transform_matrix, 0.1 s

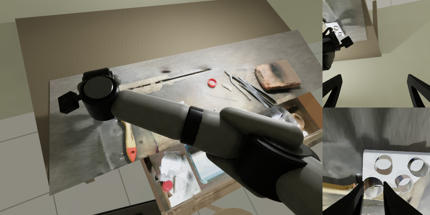R 496 23 45, 1 -13 -99, 99 11 0, 24. L 282 244 336, 58 2 -82, 1 100 3, 89. Camera 248 45 579, 38 -29 -88, -22 -95 22
right matrix: -0.106 0.994 0.012 0.496 0.986 0.107 -0.125 0.023 -0.126 -0.001 -0.992 0.045; gripper: 0.024
left matrix: -0.816 0.010 0.578 0.282 0.023 1.000 0.015 0.244 -0.577 0.026 -0.816 0.336; gripper: 0.089

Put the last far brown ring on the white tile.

right matrix: -0.097 0.995 0.016 0.499 0.987 0.098 -0.130 0.021 -0.131 0.004 -0.991 0.045; gripper: 0.014
left matrix: -0.816 0.009 0.578 0.281 0.022 1.000 0.015 0.243 -0.578 0.025 -0.816 0.335
